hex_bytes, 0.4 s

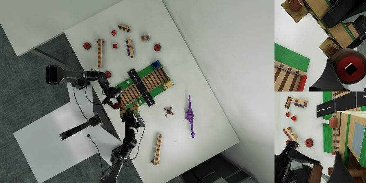R -46 1143 -83, -5 68 73, 39 68 -62, 31. L -131 1139 -39, 39 48 -79, -63 -49 -61, 51. Camera 1331, 0 100 4, 100 0 0

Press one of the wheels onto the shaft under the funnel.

800800800800800800FFF82E7A584182482B77FE52
